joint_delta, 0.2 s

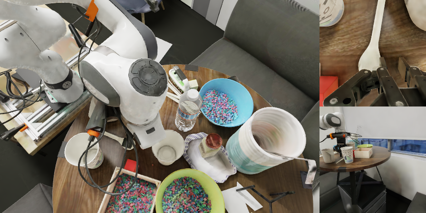R joints -3 -6 7 -131 -5 114 -20, 446 16 22, -19 -10 -98, -47 88 0, 26. Camera 660 -93 651, -30 34 -89, 74 67 1

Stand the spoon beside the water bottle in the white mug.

R493504496535497438514501
